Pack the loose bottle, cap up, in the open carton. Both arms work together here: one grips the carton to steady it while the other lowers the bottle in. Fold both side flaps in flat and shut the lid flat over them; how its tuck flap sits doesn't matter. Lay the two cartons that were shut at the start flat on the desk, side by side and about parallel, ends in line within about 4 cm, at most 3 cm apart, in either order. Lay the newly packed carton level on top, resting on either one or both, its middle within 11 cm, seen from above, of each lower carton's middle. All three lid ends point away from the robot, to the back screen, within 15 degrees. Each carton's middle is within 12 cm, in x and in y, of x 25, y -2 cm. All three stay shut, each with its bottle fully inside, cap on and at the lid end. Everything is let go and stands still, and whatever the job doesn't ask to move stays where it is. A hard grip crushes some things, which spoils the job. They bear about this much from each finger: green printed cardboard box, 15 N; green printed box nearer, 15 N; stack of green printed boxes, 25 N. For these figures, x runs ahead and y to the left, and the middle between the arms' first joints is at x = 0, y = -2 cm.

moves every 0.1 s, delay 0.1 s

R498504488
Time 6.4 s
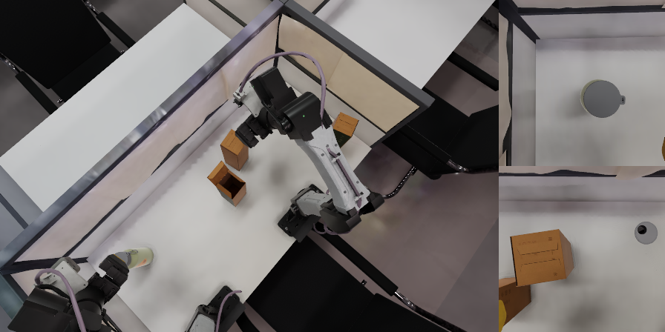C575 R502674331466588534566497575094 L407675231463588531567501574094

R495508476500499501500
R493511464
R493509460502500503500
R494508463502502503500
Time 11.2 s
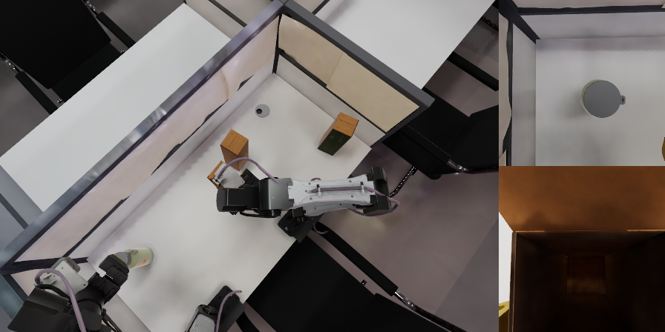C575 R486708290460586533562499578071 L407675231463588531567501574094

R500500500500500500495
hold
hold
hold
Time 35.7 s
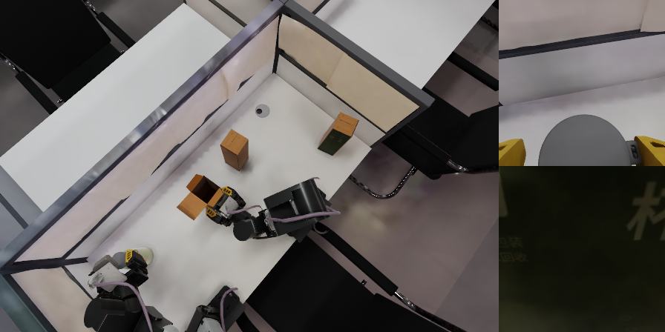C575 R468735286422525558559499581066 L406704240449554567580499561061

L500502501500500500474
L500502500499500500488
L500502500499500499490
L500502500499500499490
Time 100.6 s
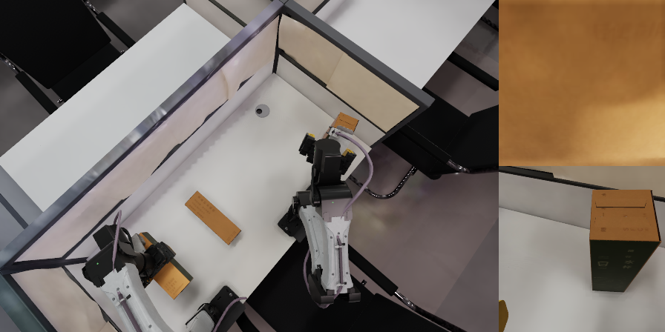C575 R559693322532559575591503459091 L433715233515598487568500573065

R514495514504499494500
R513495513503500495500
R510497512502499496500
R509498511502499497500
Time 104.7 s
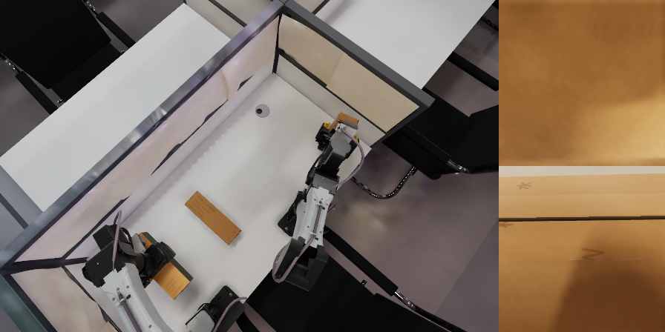C575 R577718341543538582589500454072 L433715233515598487568500573065

R499500500500500500495
hold
hold
hold
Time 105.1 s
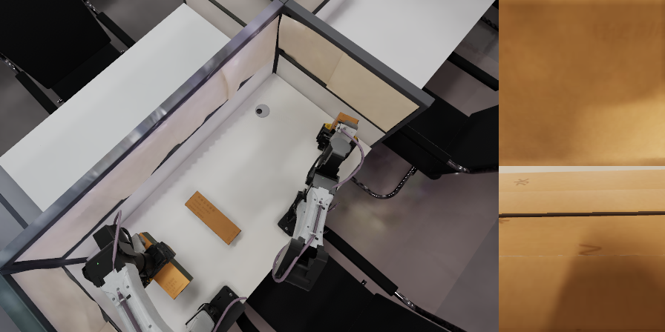C575 R577718341543538582589500454067 L433715233515598487568500573065

hold
R500500500500500500495
R500500500500500500495
R500500500500500500495
R500500500500500500495
R500500500500500500495
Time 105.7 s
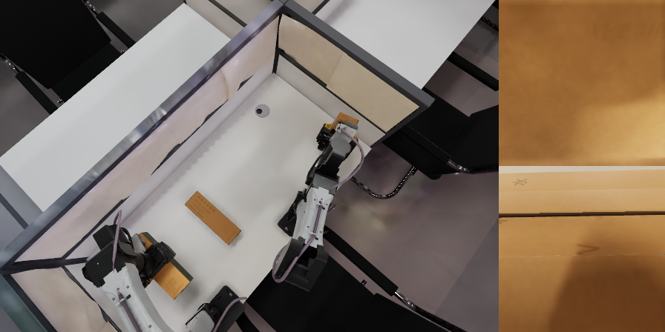C575 R577718341543538582589499453066 L433715233515598487568500573065

R500485500500500501508
R500470500
R487460497497496502500
R474450496496491502500
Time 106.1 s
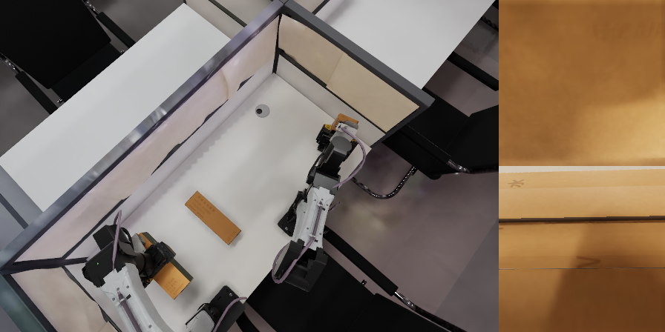C575 R576718340542545579589499454066 L433715233515598487568500573065

R464451496497488501500
R462452497500487501500
R470458498503490501500
R471464496501491501500
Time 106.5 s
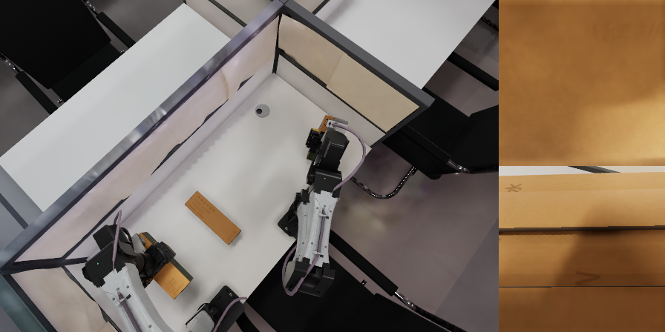C575 R563714336526560576595498468066 L433715233515598487568500573065

R468468494498491502500
R473468496500493502500
R473468496500493502500
R470472494497492502500
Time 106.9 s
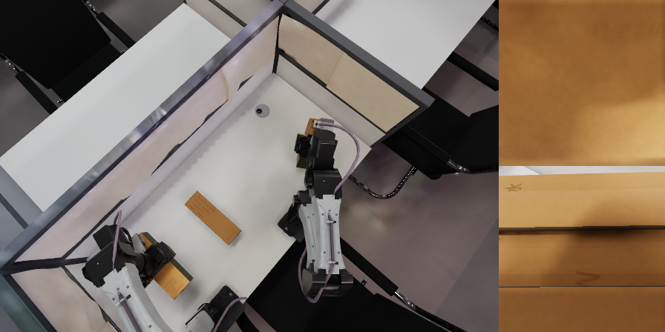C575 R552711331514568572598498483066 L433715233515598487568500573065

R474476496498494502500
R474476497498494502500
R471477494495493502500
R476478496497495502500
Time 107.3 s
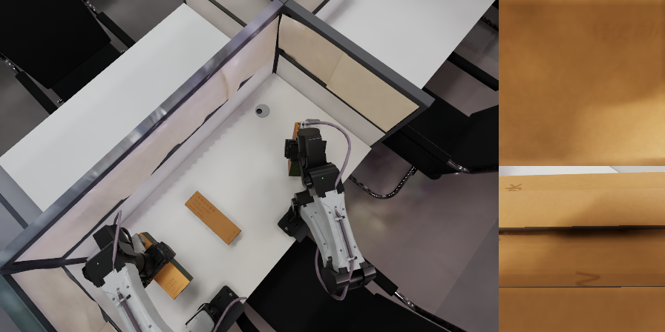C575 R541711327504577564600498497066 L433715233515598487568500573065

R473479497497495502500
R470481493495493502500
R474481496497495502500
R472483496496494502500
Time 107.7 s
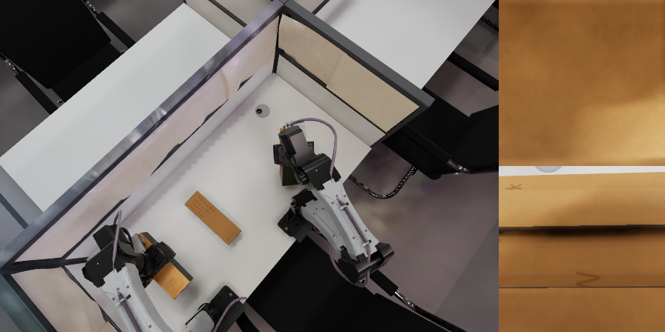C575 R531711322497585552599497510066 L433715233515598487568500573065

R468484493493492502500
R474484495496494502500
R470486493494493502500
R465488489492490501500
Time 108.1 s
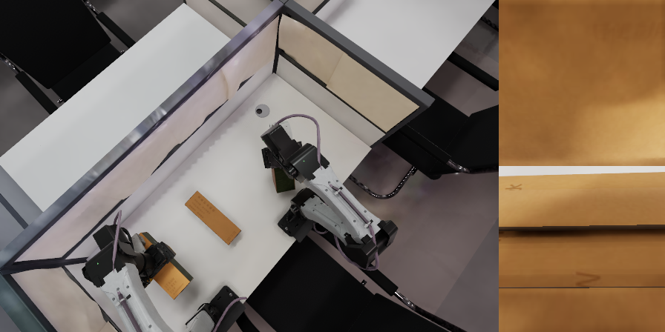C575 R523711319495591541598496521066 L433715233515598487568500573065

R469486493494492503500
R467488491493491502500
R465489486490489501500
R470490490493491502500
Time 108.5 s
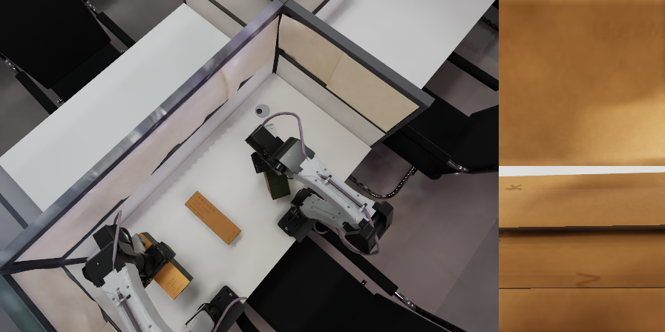C575 R514712314495596529595496532066 L433715233515598487568500573065

R468491488491491501500
R465491484490488499500
R457493480487485497500
R456495477486484496500
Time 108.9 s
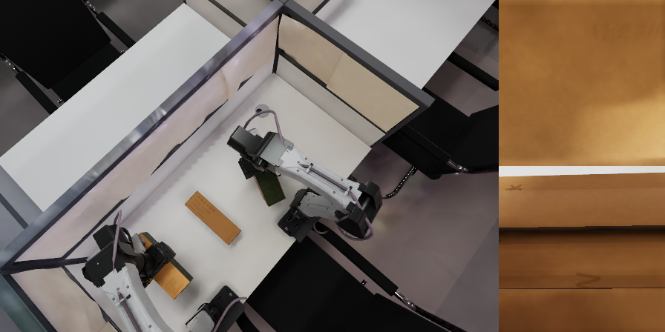C575 R505712309497599516589496545066 L433715233515598487568500573065

R457495476486484495500
R457495475485484495500
R458495474485483494500
R459495473486483494500
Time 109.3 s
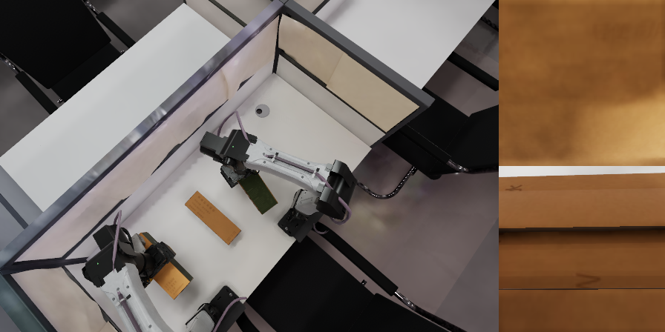C575 R493714302507600500580495560066 L433715233515598487568500573065

R470494480490488498500
R477502485493491500500
R483507489494493500500
R483511489494493499500
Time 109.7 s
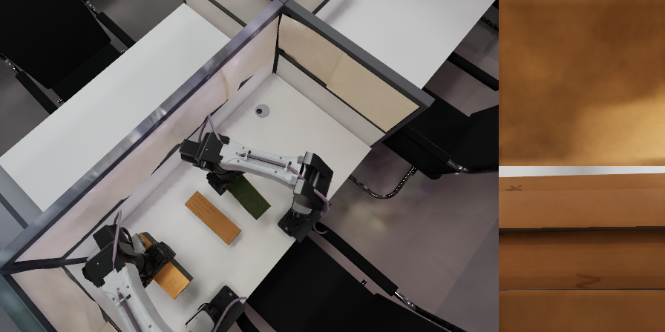C575 R485716297515598491572496569066 L433715233515598487568500573065

R486511492496494500500
R488509495498496503500
R492507497498497503500
R497509496498498501500
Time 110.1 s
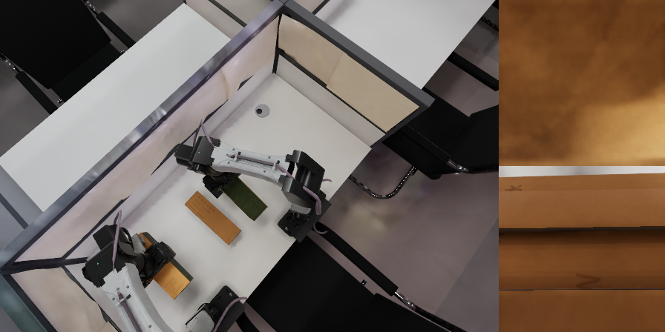C575 R482720296516598489569497572066 L433715233515598487568500573065

R498509495498498500500
R498509496
R498509496
R498508496
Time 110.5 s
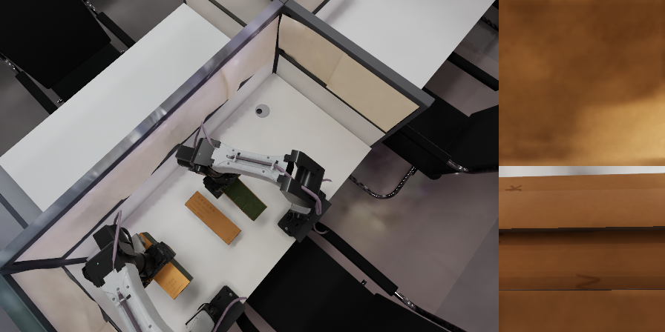C575 R482723296515598489569498572066 L433715233515598487568500573065

R498505496
R498503496
R498502496
R498501496
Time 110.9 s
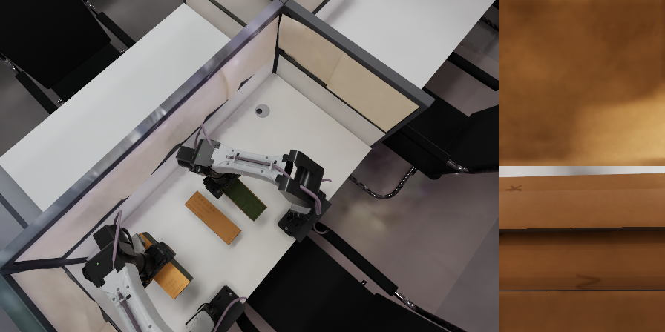C575 R482725296515598489569497572066 L433715233515598487568500573065

R498501496
R497501496
R498501497
R498500497
R498499499
R498499499
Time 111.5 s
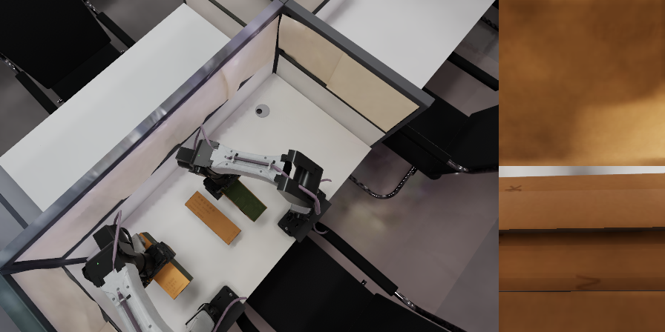C575 R482725295516598487568498573066 L433715233515598487568500573065

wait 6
R499499501
R499499501
R499499501
R499499501
R499499501
hold
hold
hold
hold
hold
R499513501
R499527501
R502539501
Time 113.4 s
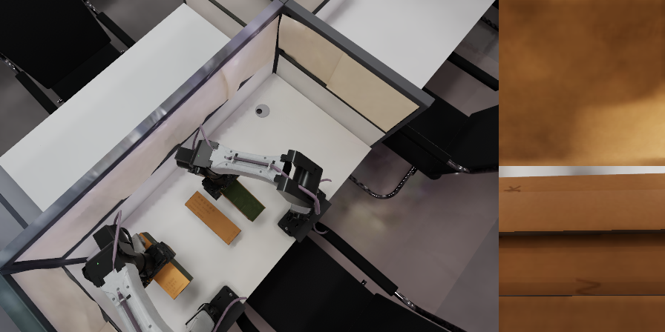C575 R479726295512599488568500573066 L433715233515598487568500573065

R512546498498500493500
R513539498493500488500
R512530498489500485500
R509524498488500486500
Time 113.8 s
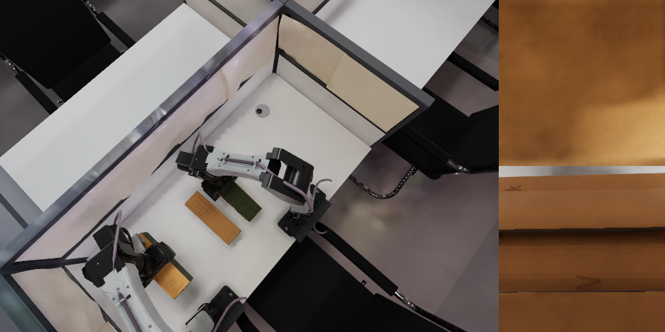C575 R478738295517598486568499574066 L433715233515598487568500573065

R506519500489500488500
R505516501493499493500
R505517500496499496500
R506512500498500498500
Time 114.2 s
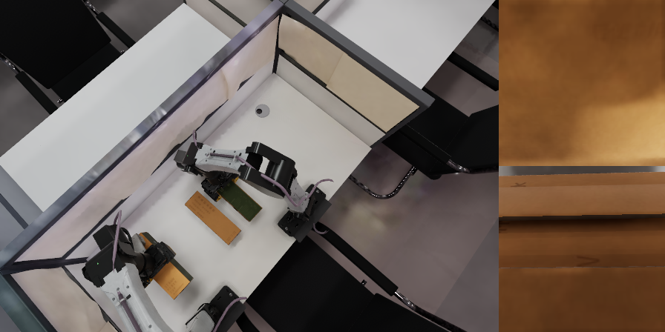C575 R479745295527593476568499574066 L433715233515598487568500573065

R507509500
R508507500499501497514
R508507500499501497510
R508507500499501497500
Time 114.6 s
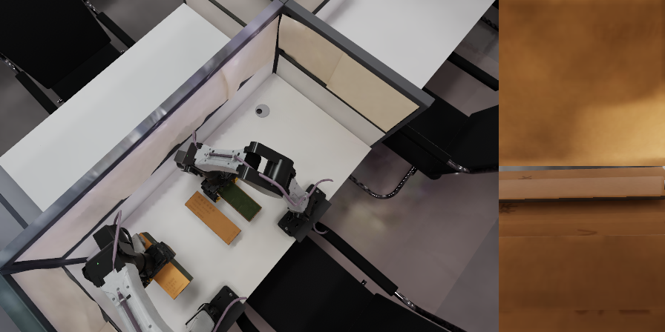C575 R479745295527593476567500574074 L433715233515598487568500573065

R508507500499501497500
R508506499499500497500
R508505499
R505503499
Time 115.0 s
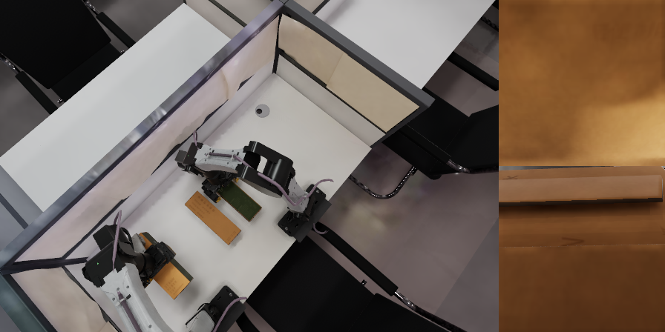C575 R480747295528593475568499574076 L433715233515598487568500573065

R505494498498500505500
R506486496496501510500
R508472493494501518504
R507460491493501524500
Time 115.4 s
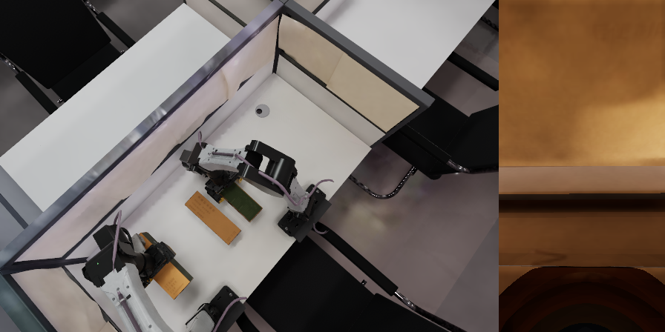C575 R482747294525593472568503573077 L433715233515598487568500573065

R506464490491501528508
R507473490490501528506
R509483488489501526509
R509487486489501526507
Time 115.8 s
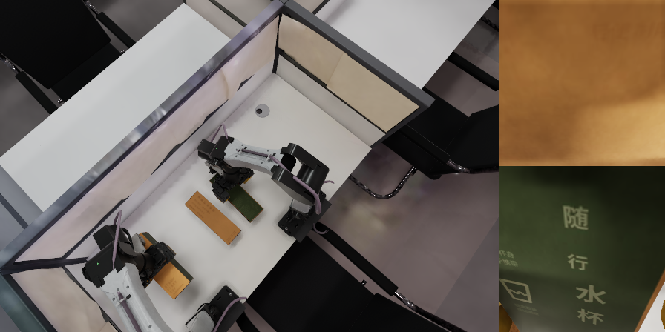C575 R487739293500593464568526568086 L433715233515598487568500573065

R503489484491500522506
R497489482493499518500
R489490482495499513500
R485492481497499509500
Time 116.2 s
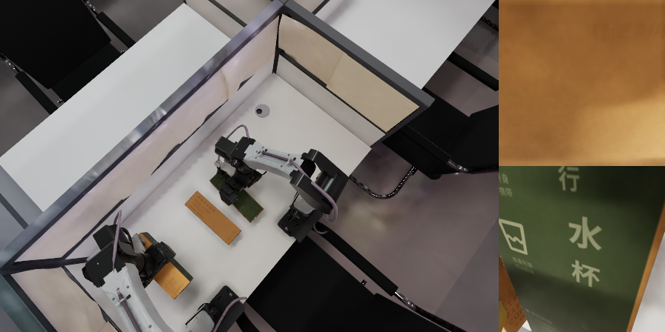C575 R489739289482588457563544564094 L433715233515598487568500573065

R483493480498499506500
R484493479499500503500
R484493479498501502500
R483494478498502502500
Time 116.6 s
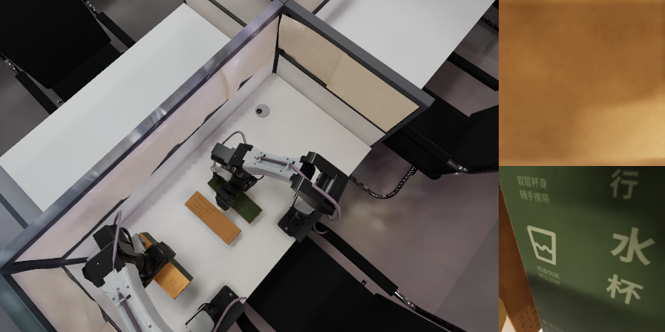C575 R484739285479587456560547565094 L433715233515598487568500573065

R483494479498502502500
R484495479497502502500
R490495484497502501500
R494495489497501500500
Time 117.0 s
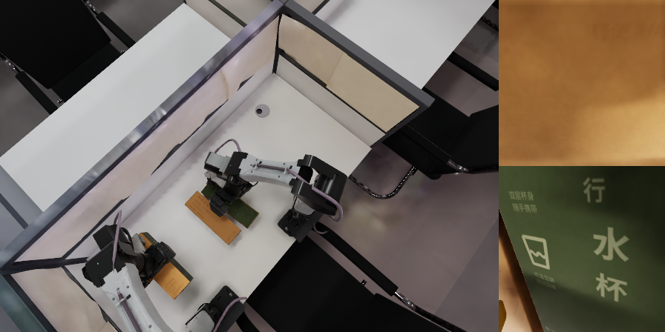C575 R480739280477587457559547565094 L433715233515598487568500573065

R497495492
R496495492
R502483499499501503500
R508470506501503505500
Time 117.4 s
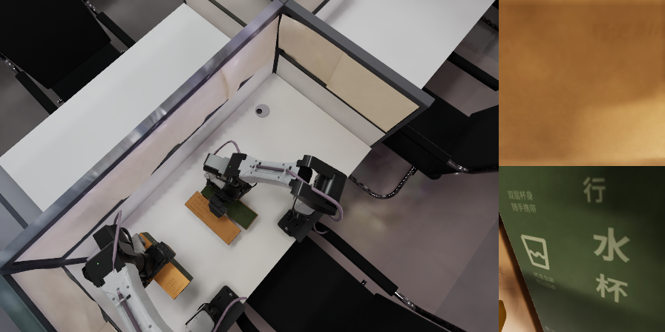C575 R480739280478587457560547564094 L433715233515598487568500573065

R516455518504505509500
R517446531508505513500
R519444540510504515500
R521446544512503515500
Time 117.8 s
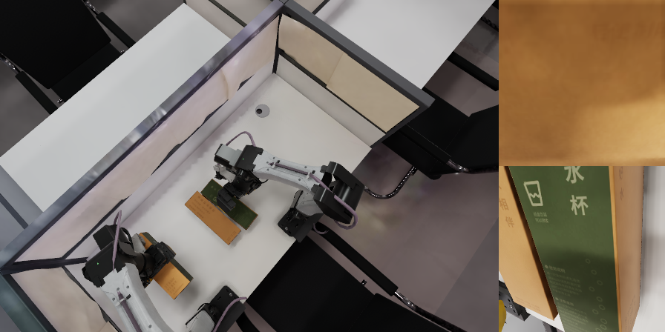C575 R488729284473587459565548559094 L433715233515598487568500573065

R524447546513502515500
R525447546514500515500
R525448545515499515500
R525449543515498515500
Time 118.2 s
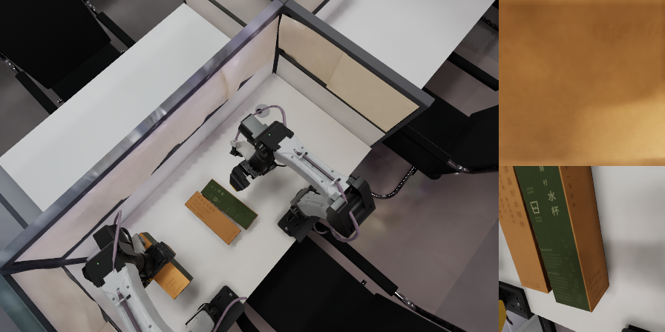C575 R498714299462587469567549556094 L433715233515598487568500573065

R519458533514497513500
R513466525513495511500
R506479513508495507500
R501486507506495505500
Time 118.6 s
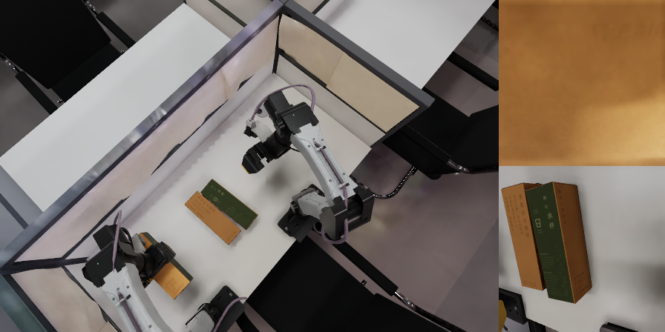C575 R505703310453585479563550559094 L433715233515598487568500573065

R499490502504496504500
R499491501503498503500
R499491501503499503500
R499491501503499502500
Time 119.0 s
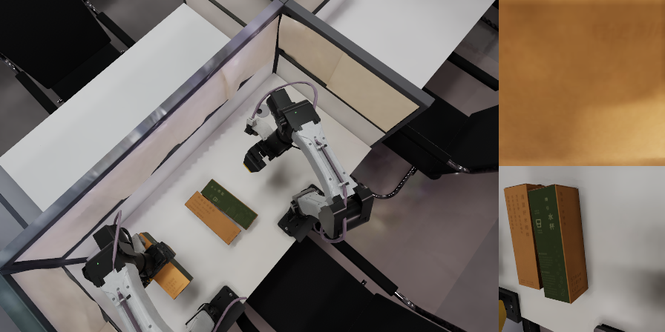C575 R505702311452585479560550562094 L433715233515598487568500573065

R499492501502500502500
R500495501
R500497500
R500498499
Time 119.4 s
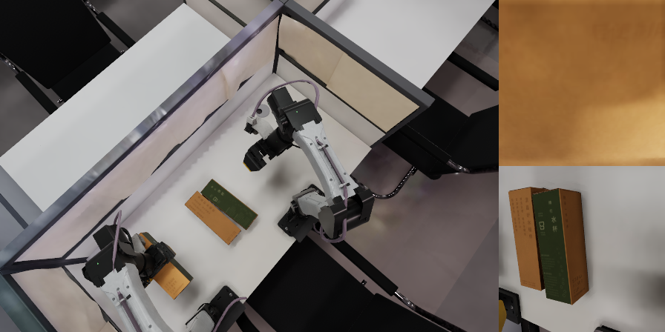C575 R505701311450584480559550563094 L433715233515598487568500573065

hold
hold
hold
hold
hold
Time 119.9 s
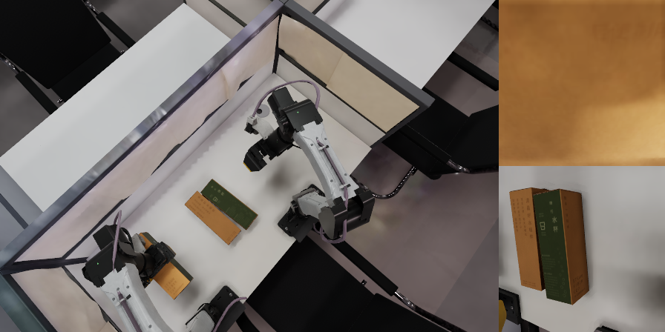C575 R505700311450584480559550563094 L433715233515598487568500573065

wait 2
L510500510499499500500
L521501520
L529501528
L531502532499496498500
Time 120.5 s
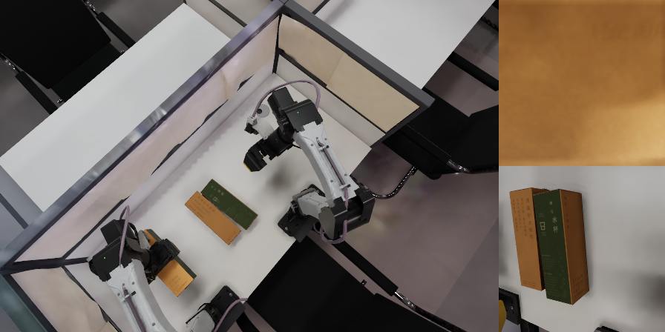C575 R505700311450584480559550563094 L437715236514598486570501572065

L530503534499494498500
L529502537500493498500
L529499539502493499500
L529498540502493499500
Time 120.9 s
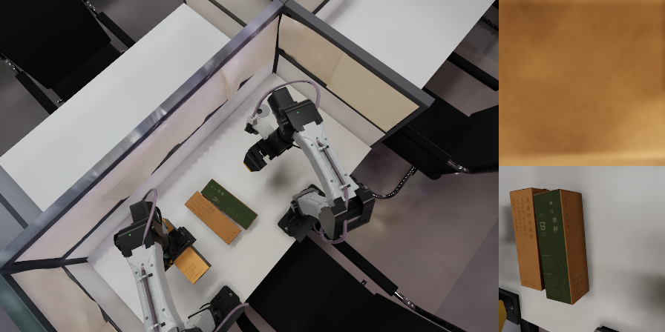C575 R505700311450584480559550563094 L448716245515597482570502571065

L531499540502493499500
L531500540501493499500
L532500539501493498500
L532500540501494498500
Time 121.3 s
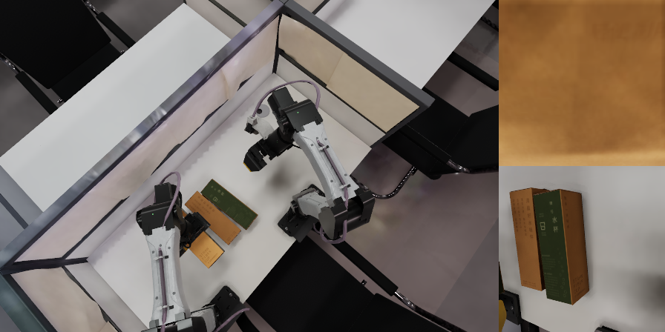C575 R505700311450584480559550563094 L458717255515597482569502573065

L533500540501494498500
L533500539501494498500
L533505538501494498500
L533509536501494498500
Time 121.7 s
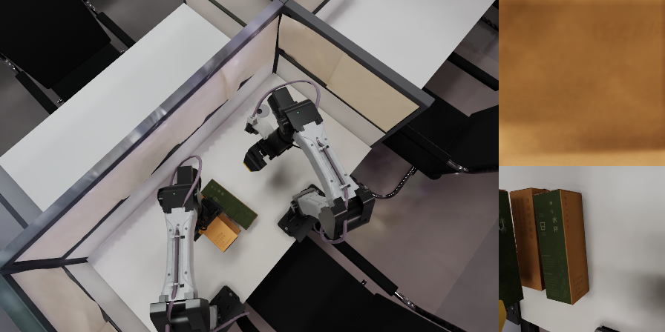C575 R505700311450584480559550563094 L469717266516597482567502574065

L525509529501495498500
L516514519501496498500
L507519513501496498500
L504521508500497498500
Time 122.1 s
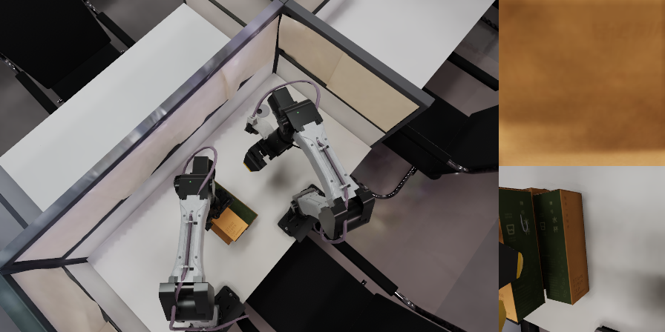C575 R505700311450584480559550563094 L475721273517597484565501576065

L504524501497498498500
L504519498496499498500
L504513498497499498500
L503510499497499499514
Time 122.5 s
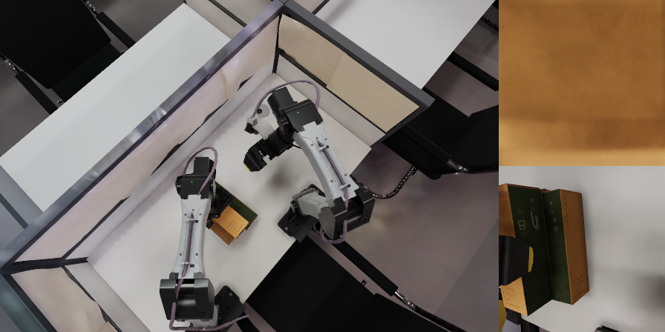C575 R505700311450584480559550563094 L475725274517597485564500577065

L503510499497499499514
L503509499497499499508
L503509499497499499500
L503509499
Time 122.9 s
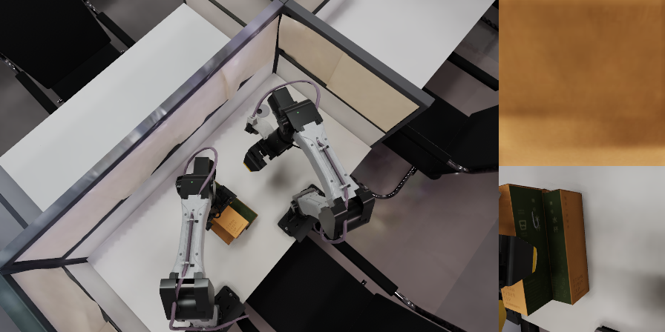C575 R505700311450584480559550563094 L476725274518597485564500577079

L502508499
L501489500
L501472500500500500500
L499455501505500504507
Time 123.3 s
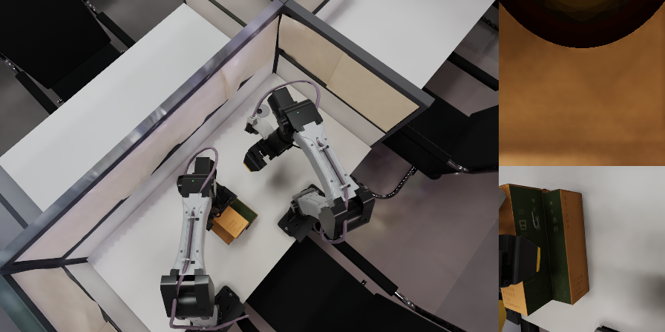C575 R505700311450584480559550563094 L476726272518597481563503577079

L497443506512501508507
L492442501516501514505
L487440497521500518500
L484442494523500521500
